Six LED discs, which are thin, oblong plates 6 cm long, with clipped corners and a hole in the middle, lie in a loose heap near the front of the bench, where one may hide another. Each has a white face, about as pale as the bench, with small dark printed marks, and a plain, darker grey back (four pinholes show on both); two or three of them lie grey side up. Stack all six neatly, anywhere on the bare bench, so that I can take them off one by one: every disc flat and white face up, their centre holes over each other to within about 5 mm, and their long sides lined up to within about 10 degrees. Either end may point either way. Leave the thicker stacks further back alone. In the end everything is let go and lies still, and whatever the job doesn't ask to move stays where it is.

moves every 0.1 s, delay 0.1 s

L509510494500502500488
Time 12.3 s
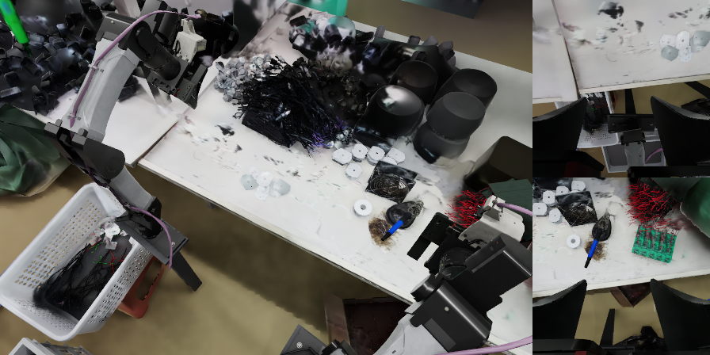C558 R591647302550554567580499441087 L446649408525588541582502443087

L518520487499504500488
L516517487500503500493
L517515484501503499500
L519516483503502499500
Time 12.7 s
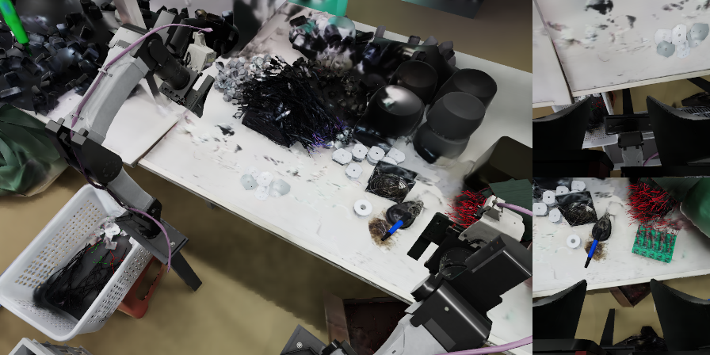C558 R591647302550554567580499441087 L451656405527589536580501439075

L523521479502503499500
L524523479501502499500
L523524480501501499500
L523524481501501499500
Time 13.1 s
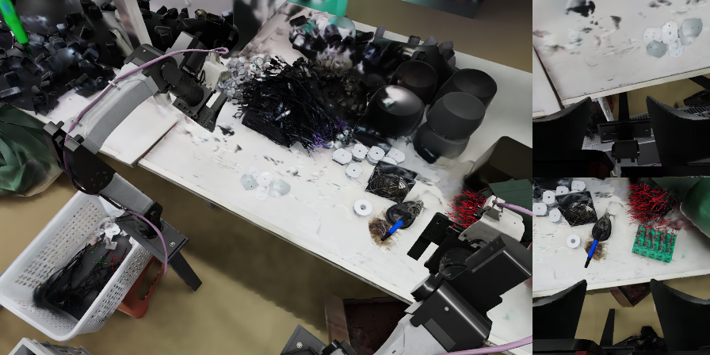C558 R591647302550554567580499441087 L459665399529589535575501434075

L523523481501500500500
L523523481502500499500
L523524482502501499500
L522524482502501499500
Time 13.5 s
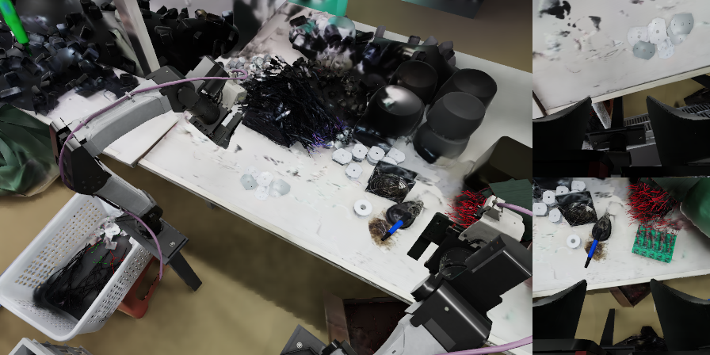C558 R591647302550554567580499441087 L469675392531589533572501431075

L522523482501501499500
L523524482501501499500
L524526482501501500500
L524529482500501501500
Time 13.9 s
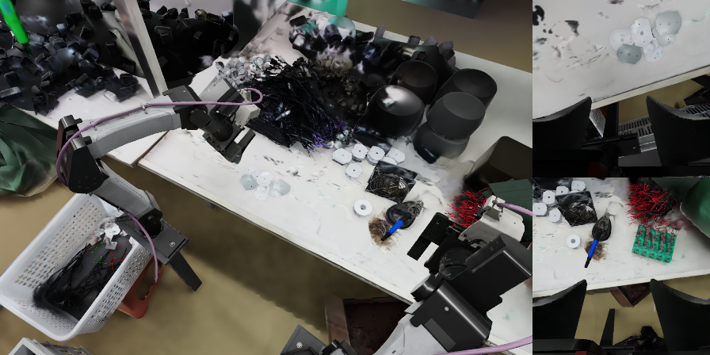C558 R591647302550554567580499441087 L477683386534588532568500427075

L522529484500500501500
L514521490
L512516491501499500500
L512514493501500500500
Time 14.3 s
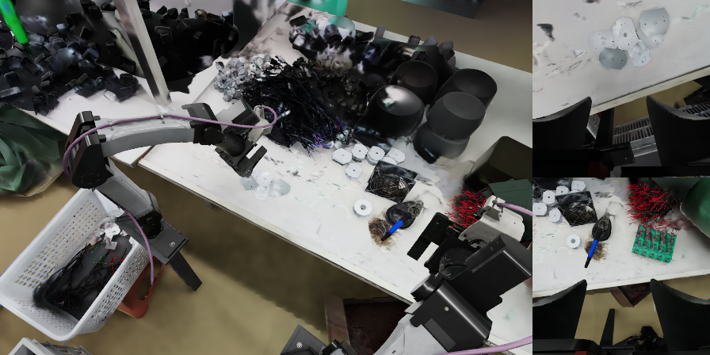C558 R591647302550554567580499441087 L484692380534589530566500425075

L512515492
L509514493
L508511495501500501500
L507509496
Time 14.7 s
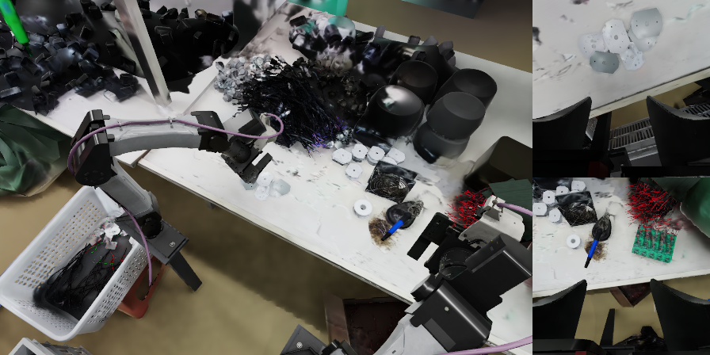C558 R591647302550554567580499441087 L488696378535589529565499424075

L506508497
L505508497
L505508497501500500500
L505508497
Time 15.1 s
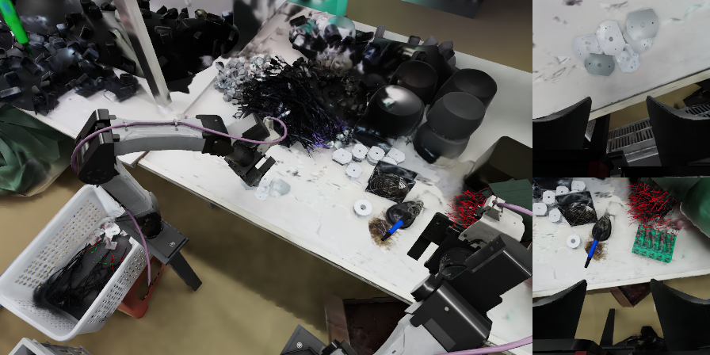C558 R591647302550554567580499441087 L490698376535589529565500424075

L503506498
L502504499
L502503500
L502503500
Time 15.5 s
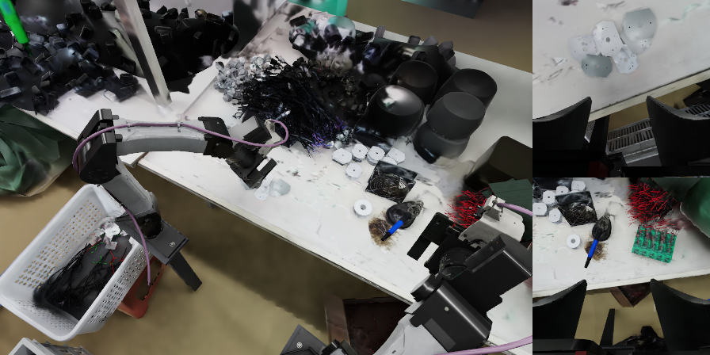C558 R591647302550554567580499441087 L491699376535589529564499423075

L500502500
hold
hold
hold
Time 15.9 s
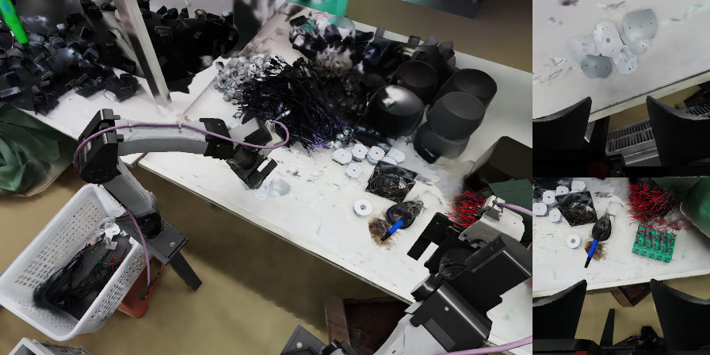C558 R591647302550554567580499441087 L491699376535589530565500424075

hold
L505502501501506504484
L510505503502511507484
L515504505503517510491
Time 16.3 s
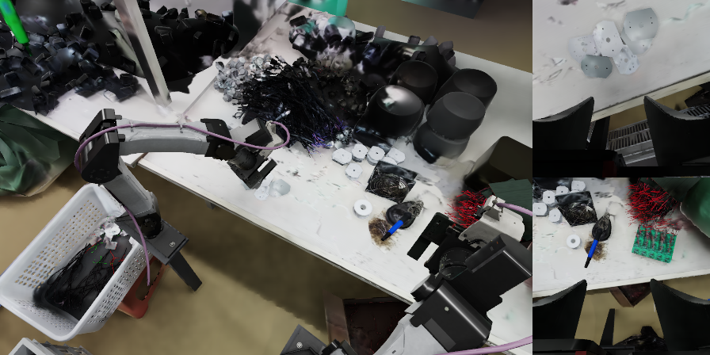C558 R591647302550554567580499441087 L491701376533590529564502423064

L518499506503522510500
L520496507503524510500
L520497507503526510500
L520498505502527510500
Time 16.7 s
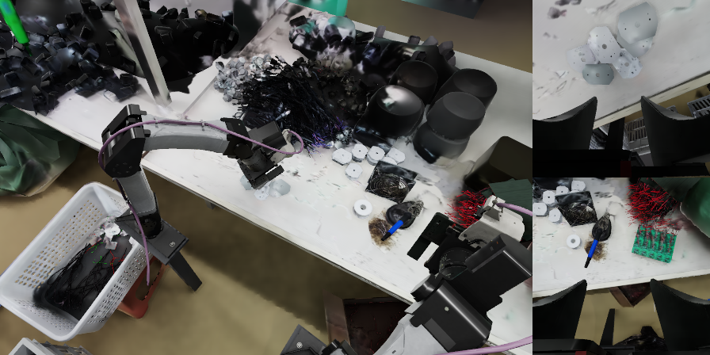C558 R591647302550554567580499441087 L495705377525593526548511413060

L520498505501528510500
L520499504500528509500
L521499504499528508500
L520500503498528508500
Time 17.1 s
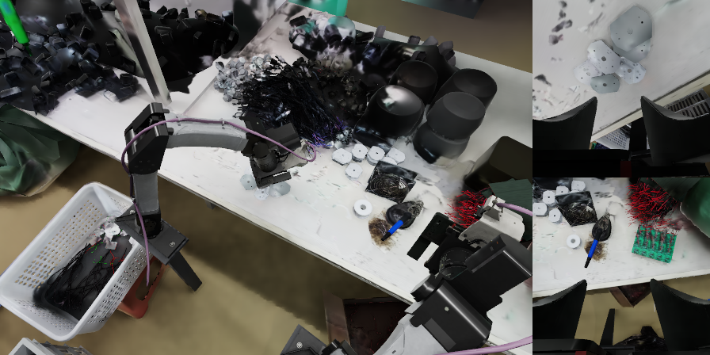C558 R591647302550554567580499441087 L499707379518596522524518405060

L521500503497529508500
L521501503497529508500
L521502503496529507500
L521502503496529507500
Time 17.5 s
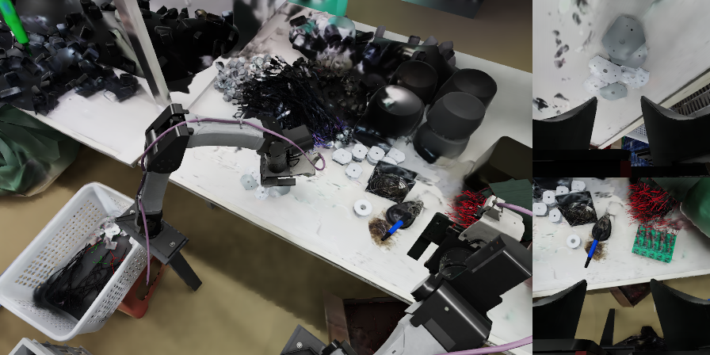C558 R591647302550554567580499441087 L504709381511598517498517402060

L520503502495529507500
L521503502494529506500
L521504502493529506500
L520505502493529505500
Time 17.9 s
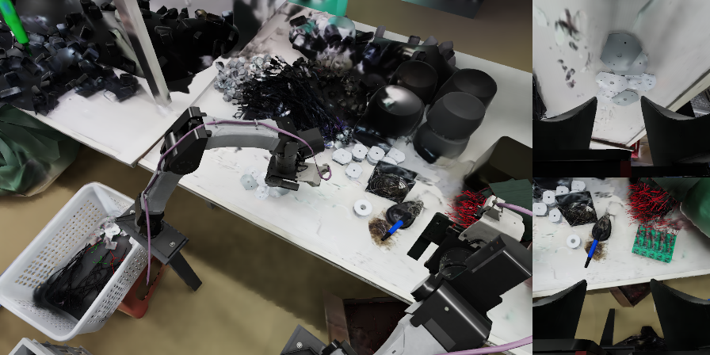C558 R591647302550554567580499441087 L509712383504599512471512405060

L520506501492529505500
L517507500492528505500
L516508499492525503500
L513506498493522502500
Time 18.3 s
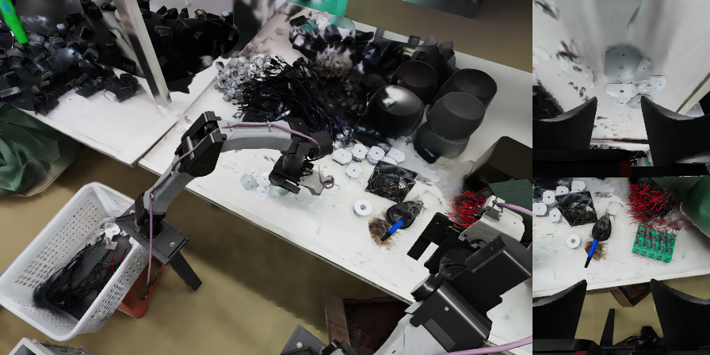C558 R591647302550554567580499441087 L512715384497600506448504415060

L510505496494515500500
L509504495495510499500
L508505494495506498500
L506507493496504499500
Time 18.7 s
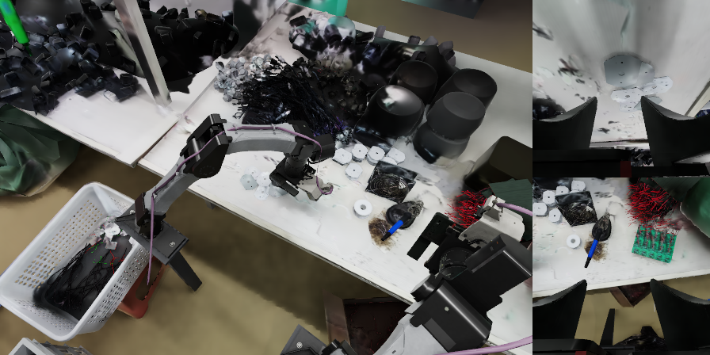C558 R591647302550554567580499441087 L514717384495600504437500422060

L505506493496503499500
L504505493496503499500
L502505494496502500500
L502505495496502500500
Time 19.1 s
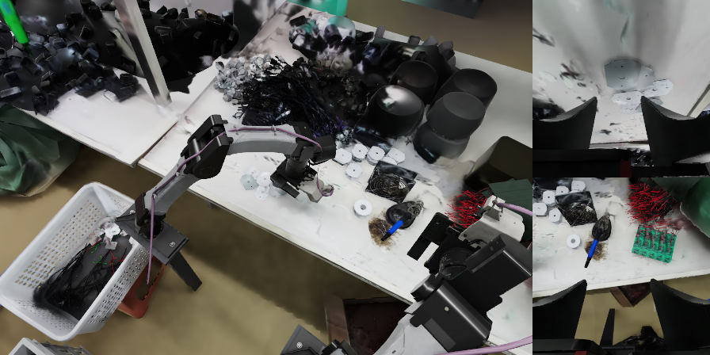C558 R591647302550554567580499441087 L515718383496600504436500423060

L501505495496502500500
L501505495496502500500
L501503496496502500500
L501502497497501500500
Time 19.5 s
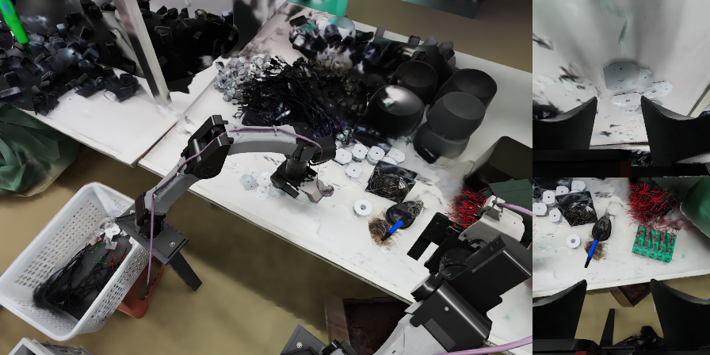C558 R591647302550554567580499441087 L515718383496600503436499423060

L501501498
hold
L501498501
L501498501
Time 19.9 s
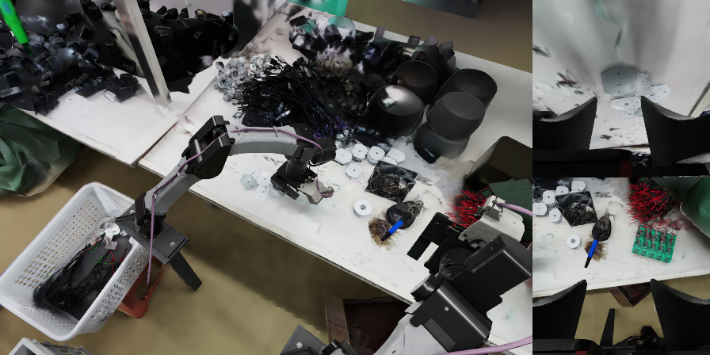C558 R591647302550554567580499441087 L515720382495600500435497424060

L501498502
L501498502
L501498502
L502498502
L502498502
L501498501
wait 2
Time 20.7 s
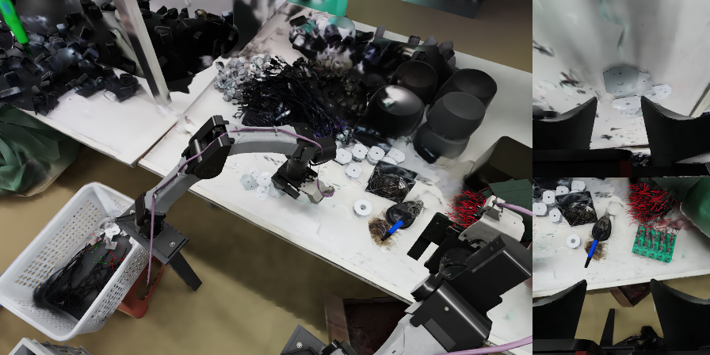C558 R591647302550554567580499441087 L516719382496600500435498424060

hold
L499505497
L499509495
L497511494
L495511493
L496511493
L496512494
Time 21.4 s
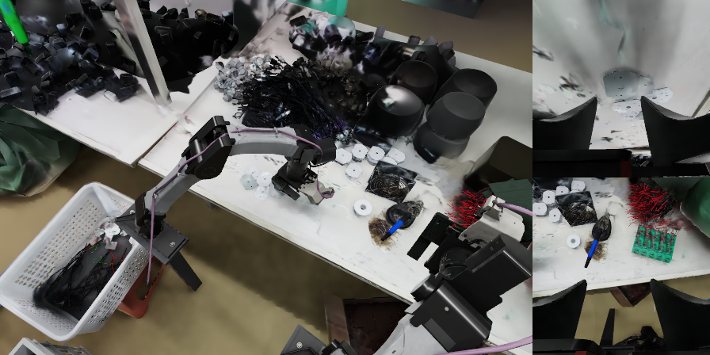C558 R591647302550554567580499441087 L516721382497600501435499424060

L496514495
L495516495
L495515495
L494512495
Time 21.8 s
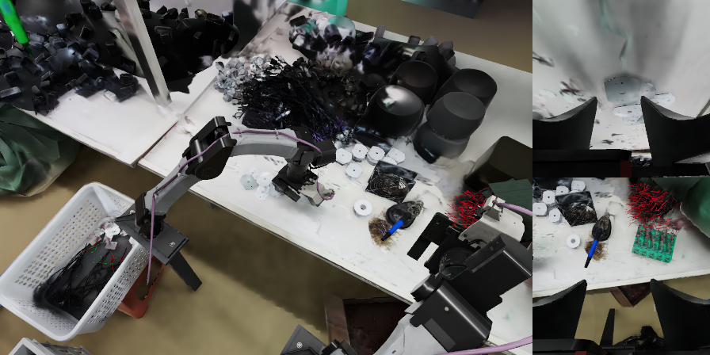C558 R591647302550554567580499441087 L517723382498600501435499424060

L494509495
L495507495
L495507495
L496505496
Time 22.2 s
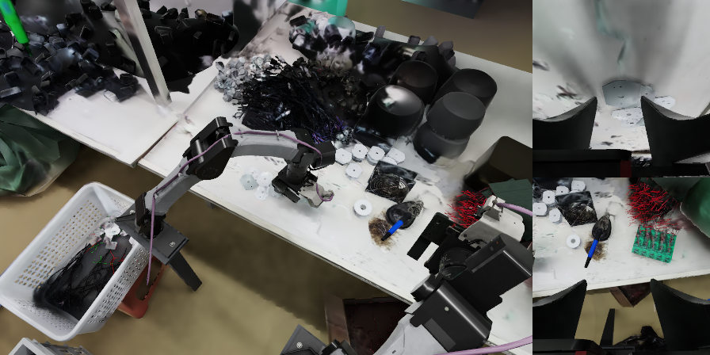C558 R591647302550554567580499441087 L516724381497600501435498424060

L498503497
L499502499
hold
hold
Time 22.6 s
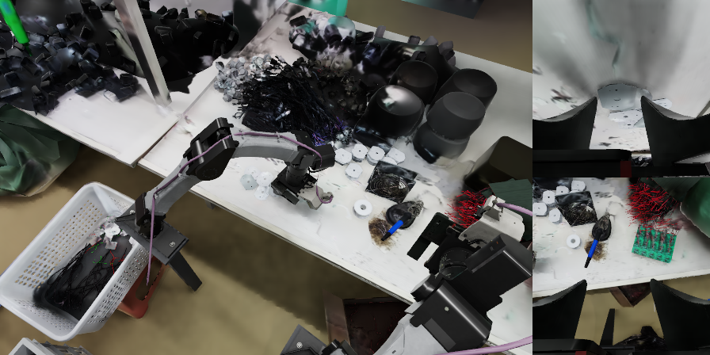C558 R591647302550554567580499441087 L515725380496600500435498424060

hold
hold
R492504507505497502500 L500501500500500500478
R484509514509493504500 L500501501500500500478
R477513520512490507500 L501501502500501500488
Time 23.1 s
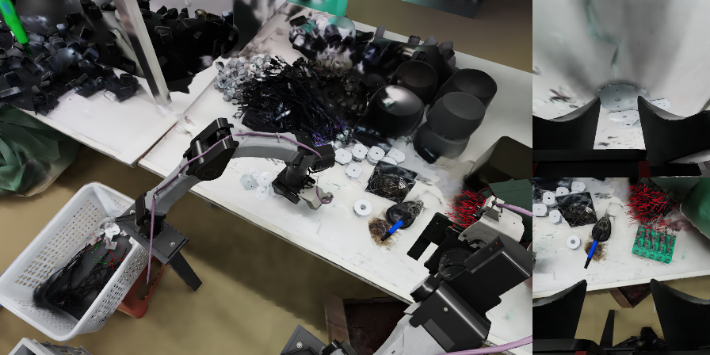C558 R591647303550552569581499441087 L515725380495600500436497424049

R471514524514487510500 L502501502500501500492
R468515526514486512500 L506492504500501500492
R466515526513485514500 L510484505500501500492
R466514526511485516500 L512472506500507499490
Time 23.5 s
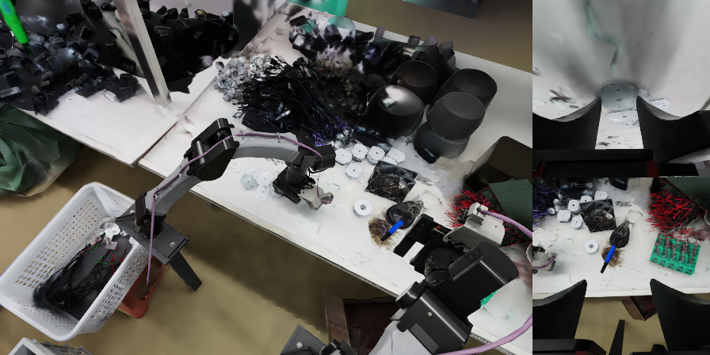C558 R585652309540545579586510450087 L516725380494600500436496424047

R466514525509485517500 L511460506500513497490
R466514524508485518500 L510457504500512488490
R466515524507485519500 L508458502500509480490
R466515524506485519500 L503454496498505475490
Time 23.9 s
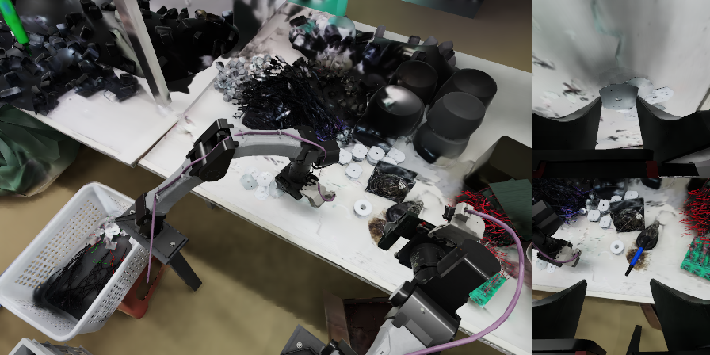C558 R577656316523541588590525464087 L517720381496600500429497429047

R466515523504485519500 L500447493497504473490
R466516523502485520500 L498450493495502473490
R467515522502485520500 L495458493494502474490
R467515521502485520500 L495464493494502474490
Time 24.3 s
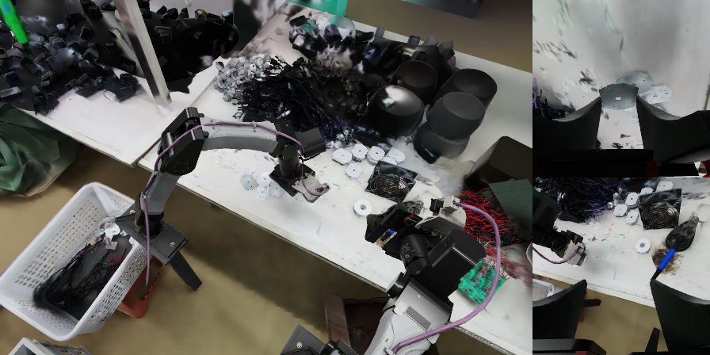C558 R569660324504540592589540478087 L518710378524597498429516431047

R466516520501485521500 L495466492493502475490
R465514519500485520500 L495466491493503475490
R465515519499485521500 L495466491492503474490
R465515518498486520500 L495467490492503474490
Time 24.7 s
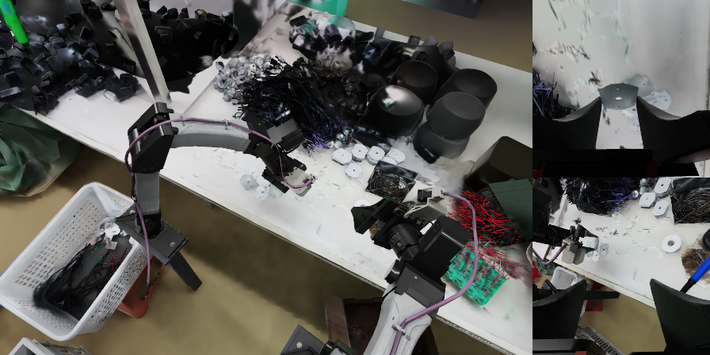C558 R561665332485538591583555491087 L517705377548587493435531431047

R465515517498486521500 L495467489491503475490
R466515517498486521500 L495468488490504475490
R466515516497485521500 L495469488489504475490
R465515515496485521500 L495470487487504476490
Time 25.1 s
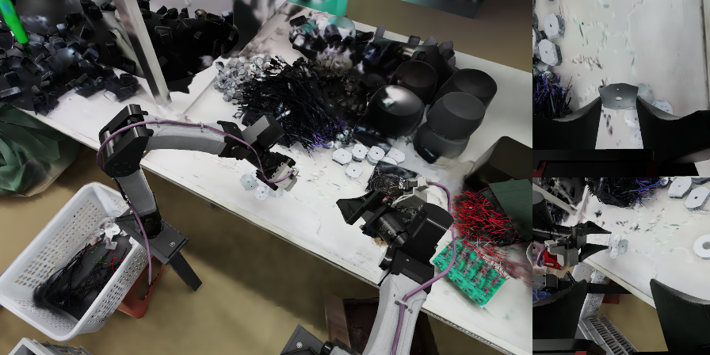C558 R553669339468533589574567502087 L517700375569571487443543430047

R465514514496485521500 L494470486486504477490
R466514513495485521500 L494470484484505478490
R466515513494485521500 L493470484483506478490
R466515512494485521500 L493470483482508479490
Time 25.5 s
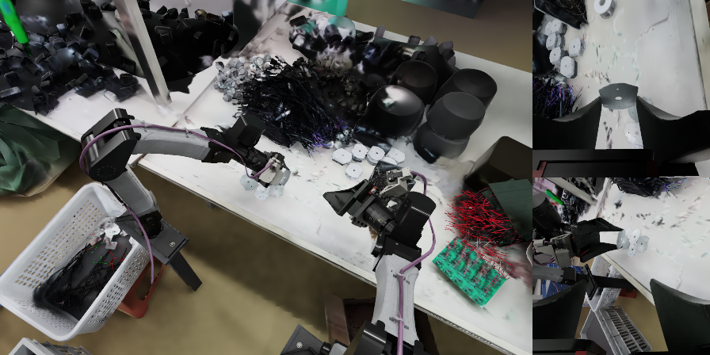C558 R544674347451527583562578511087 L516695372584549478453548426047

R466514512494485521500 L491472482481509481490
R466514510493485522500 L491473481479511484490
R466515510491485522500 L491473481478512486490
R475512503490489517500 L492479484482510492490
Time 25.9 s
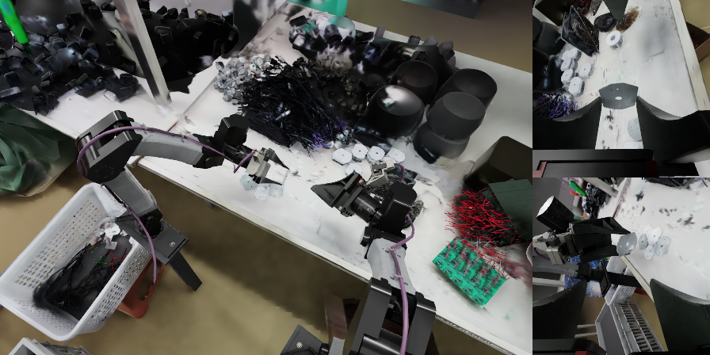C558 R536677354437516576547586520087 L516688370591525466458548423047

R477510502490490516500 L491488484482511497490
R480504505495490514500 L492491487483510498490
R479506506494490514500 L493490490484510498490
R484507502492492511500 L493493492487507500490
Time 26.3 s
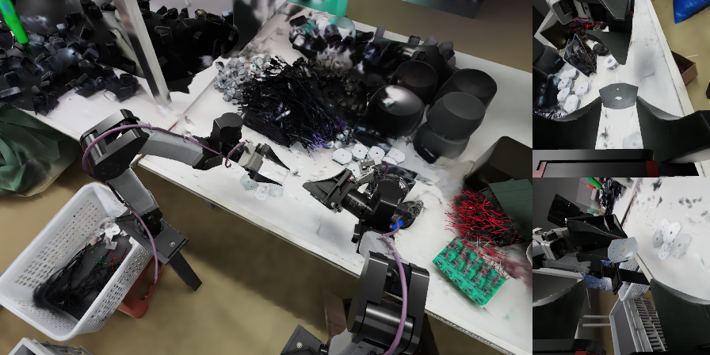C558 R530681358429510570533592521087 L515684366589511455455540421047

R487502502493493509500 L494494492488507501490
R488497504497493508500 L496493494490506501490
R488498506498493507500 L497494496490506502490
R488500505496493507500 L497493498491505501490
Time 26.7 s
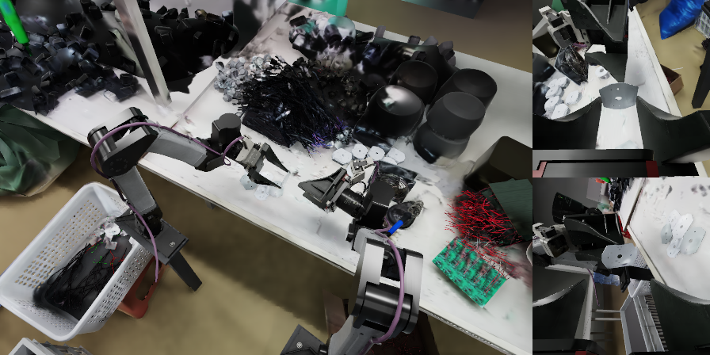C558 R526682359425506566525595519087 L515683363585505448449532420047

R489499505497494507500 L498491499492505500490
R490498506498494506500 L498491499492504501490
R490499505497494506500 L498492499493504502490
R492499503497495504500 L499491501495503501490
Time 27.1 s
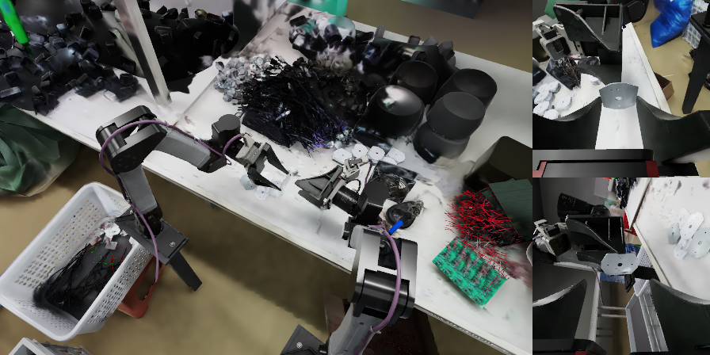C558 R524683361422502563519596520087 L515683362582501443445527421047

R494499501498496503500 L499491503
R496498501499497502500 L500490505
R497498501499497501500 L500490506
R497499501 L501489506
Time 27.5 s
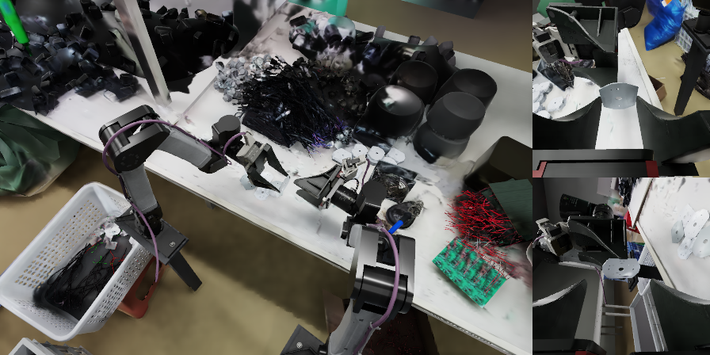C558 R523683361421502562516597518087 L514684361581501441443522421047

R497499502 L502489505
R497500501 L502491503
R498501500 L501493502
L500495501
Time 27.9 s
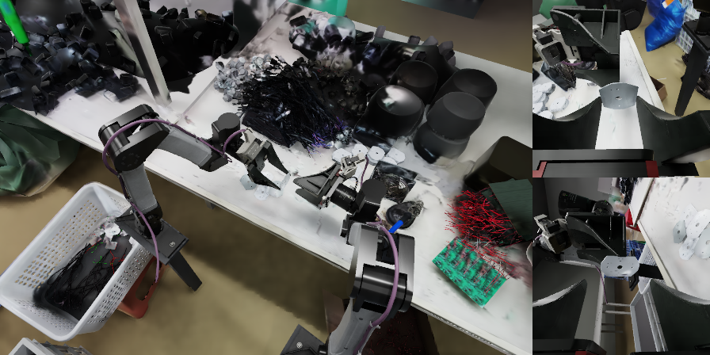C558 R522682361420501560516597519087 L515682362581500442443522421047

L500496500
L500496500
L500497500
L500497500
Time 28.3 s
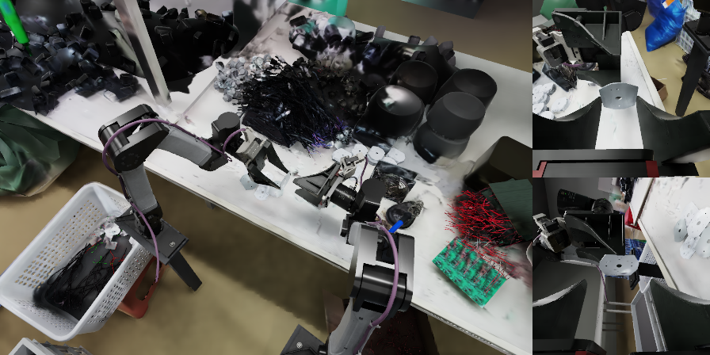C558 R522682361420501560515597518087 L515682362581500442443523421046

hold
hold
hold
hold
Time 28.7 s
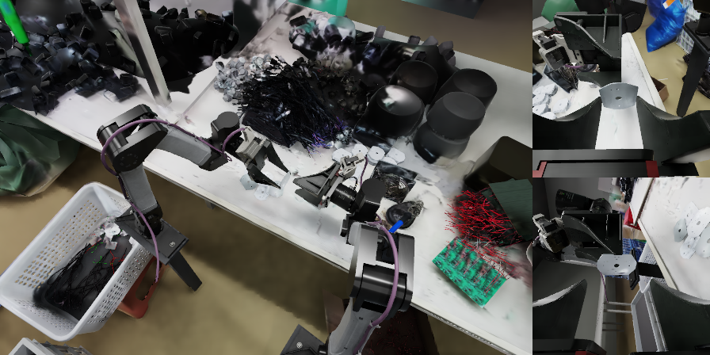C558 R522682361420502560515597518087 L515681362581500442443524421046

hold
R495498504500499500500
R491496508500498500500
R491495508
R492497507
R493500506
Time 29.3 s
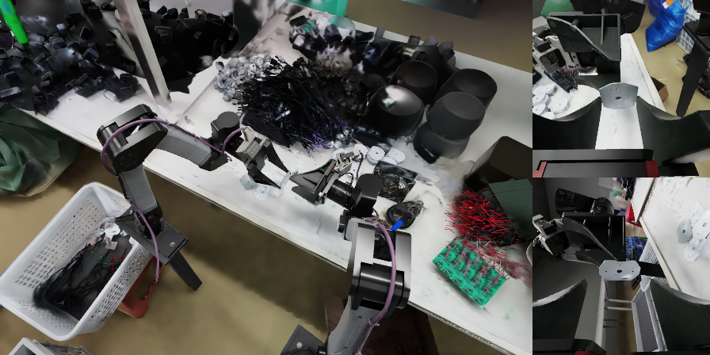C558 R519681363418502557515597518087 L515681362581500442443524421046

R493502506
R495502506
R496501507
R496501508
